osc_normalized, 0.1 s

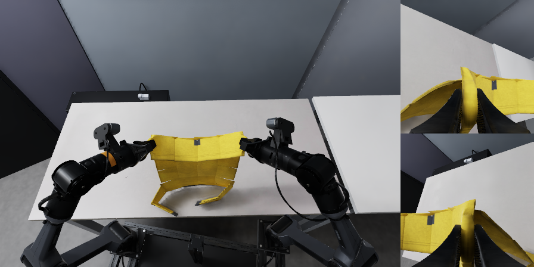R 191 -142 448, 68 52 -52, 13 -79 -60, 12. L 190 140 451, 66 -56 -50, -15 -75 64, 12. Camera -136 -2 1013, 54 -1 -84, -3 -100 -1

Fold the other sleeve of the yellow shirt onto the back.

[-0.001, 0.001, -0.009, 0.000, 0.000, 0.000, 1.00, 0.004, -0.001, -0.009, 0.008, 0.004, 0.004, 1.00]
